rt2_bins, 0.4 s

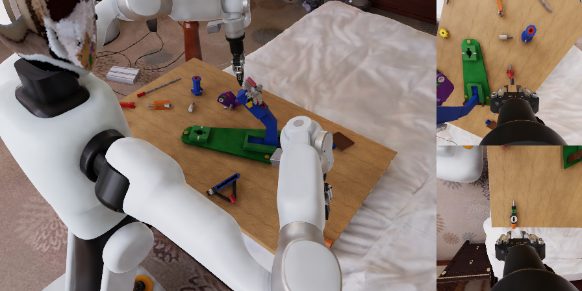R 386 -446 195, 17 -30 -94, 98 16 13, 33. L 693 112 226, 5 -16 -99, 82 57 -5, 29. Camera -198 -616 1003, 52 49 -70, 69 -72 0

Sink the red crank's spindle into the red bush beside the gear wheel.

0 127 126 118 132 133 126 170 128 129 129 128 128 128 180
